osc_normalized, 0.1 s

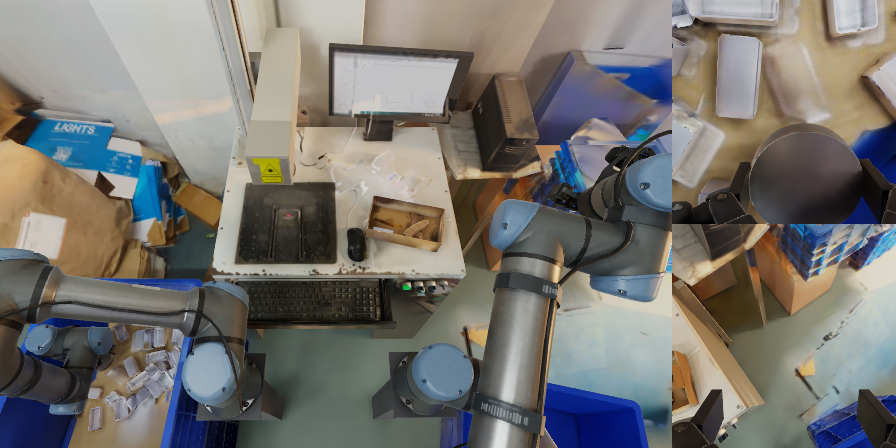R 269 -519 416, 39 -28 -88, -60 -80 -1, 87. L 118 772 -274, 0 0 -100, -68 73 0, 73. Camera -129 -2 1048, 51 -2 -86, -1 -100 2

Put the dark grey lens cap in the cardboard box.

[0.000, 0.000, 0.000, 0.000, 0.000, 0.000, -1.00, 0.027, -0.008, 0.054, -0.001, 0.000, -0.013, -0.30]
